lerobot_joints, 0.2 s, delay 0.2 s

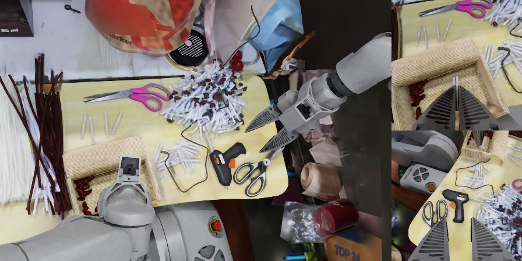R joints 34 -48 -151 -55 45 38 66, 491 -352 112, -14 32 -94, 93 37 -1, 54. L joints -32 17 135 -109 -154 1 45, 461 -7 31, 28 -8 -96, -28 -96 0, 3. Camera 388 38 799, 21 -31 -93, -26 -93 26
{"right_j1.pos": 34.2, "right_j2.pos": -47.7, "right_j3.pos": -150.5, "right_j4.pos": -54.6, "right_j5.pos": 45.0, "right_j6.pos": 38.0, "right_j7.pos": 66.3, "right_grip.pos": 45, "left_j1.pos": -31.8, "left_j2.pos": 16.8, "left_j3.pos": 134.8, "left_j4.pos": -108.9, "left_j5.pos": -153.7, "left_j6.pos": 0.9, "left_j7.pos": 44.9, "left_grip.pos": 3}

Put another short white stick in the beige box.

{"right_j1.pos": 34.2, "right_j2.pos": -47.7, "right_j3.pos": -150.5, "right_j4.pos": -54.6, "right_j5.pos": 45.0, "right_j6.pos": 38.0, "right_j7.pos": 66.3, "right_grip.pos": 46, "left_j1.pos": -31.9, "left_j2.pos": 16.7, "left_j3.pos": 134.9, "left_j4.pos": -108.9, "left_j5.pos": -154.0, "left_j6.pos": 0.8, "left_j7.pos": 44.7, "left_grip.pos": 12}
